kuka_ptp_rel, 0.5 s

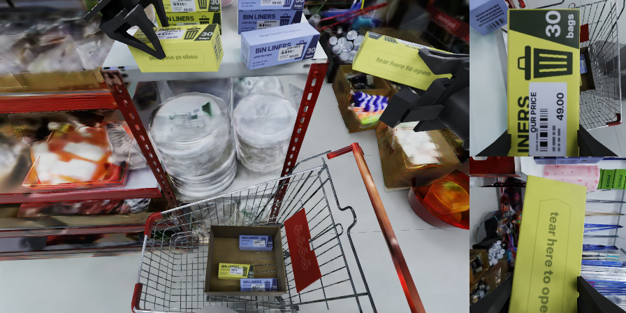R joints -88 -65 91 134 0 -39 0, 554 -71 40, 86 51 -4, 5 0 100, 50. L joints 79 87 -55 -117 33 45 86, 438 323 66, 17 -50 -85, -98 -20 -8, 43. Torso joints -311. Base. Head 21 53. Camera 134 79 254, 56 22 -80, 36 -93 -1

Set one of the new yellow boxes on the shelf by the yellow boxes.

R: PTP_REL {A1 1.98, A2 -0.49, A3 -0.62, A4 -0.23, A5 1.71, A6 0.04, A7 -0.66}
R: GRIP(28.5)
L: PTP_REL {A1 1.07, A2 -0.65, A3 0.67, A4 1.31, A5 -1.37, A6 0.25, A7 2.47}
L: GRIP(27.9)
